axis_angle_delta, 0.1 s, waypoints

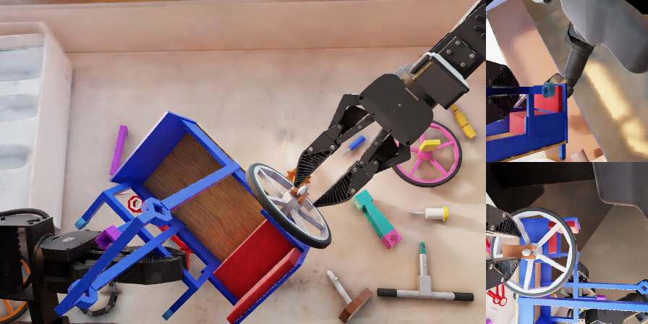R 335 -40 316, -55 67 -50, 68 70 19, 28. L 240 114 311, -7 -98 21, 46 -22 -86, 10. Camera 159 0 909, 32 6 -94, 2 -100 -6

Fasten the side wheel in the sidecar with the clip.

right position: 0.5 -0.7 0.5; rotation: -0.28 -0.82 -0.49 0.1; gripper: 2.9
left position: 0.0 0.0 0.1; rotation: 0.20 -0.97 -0.15 0.5; gripper: 0.0
